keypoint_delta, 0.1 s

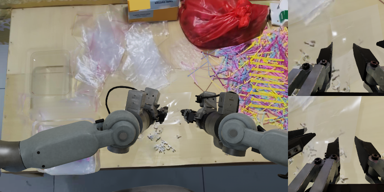R 137 1139 286, -33 86 39, 92 38 -5, 24. L 61 1141 302, 40 82 40, 90 -27 -34, 29. Camera 1178, 0 96 29, 100 0 0

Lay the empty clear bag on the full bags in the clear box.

R491489498500498500491496501 L503489495500498498509497497
